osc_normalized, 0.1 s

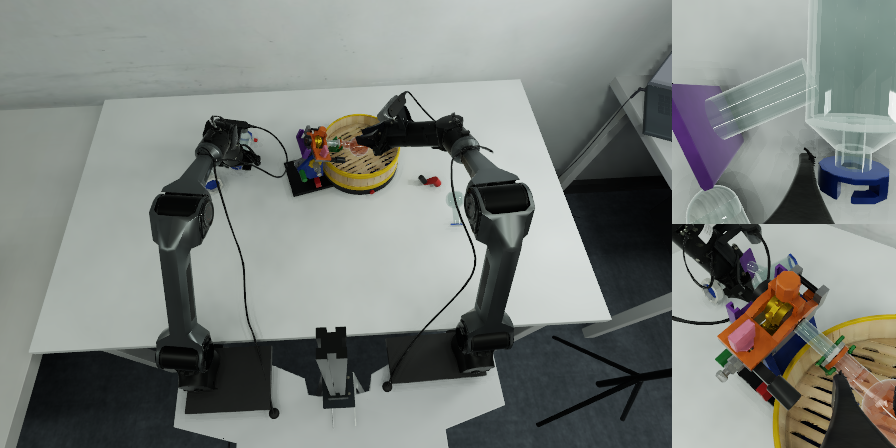R 496 -101 162, 39 80 -46, 83 -52 -21, 28. L 532 251 26, 30 8 -95, -15 -98 -12, 49. Camera -144 -4 924, 46 -1 -89, -6 -100 -1

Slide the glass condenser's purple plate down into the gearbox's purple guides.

[0.000, 0.000, 0.000, 0.000, 0.000, 0.000, 0.44, -0.003, 0.001, 0.003, 0.000, 0.000, 0.000, 0.01]
